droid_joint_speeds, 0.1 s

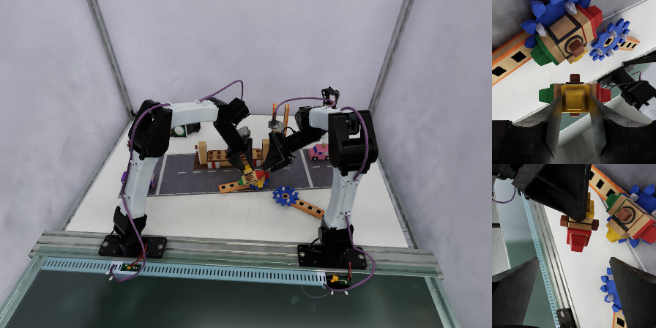R joints 12 99 71 -58 -60 -30, 251 -113 136, -15 85 -50, 62 -31 -72, 87. L joints -39 120 100 -56 29 -42, 269 -41 106, -15 -51 -85, 3 -86 51, 31. Camera -459 -83 819, 72 5 -69, 6 -100 -1

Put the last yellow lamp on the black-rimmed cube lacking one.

[0.11, -0.08, -0.06, 0.22, -0.01, -0.40, 0.02, 0.13, -0.20, -0.24, 0.02, 0.18, 0.80, 1.00]
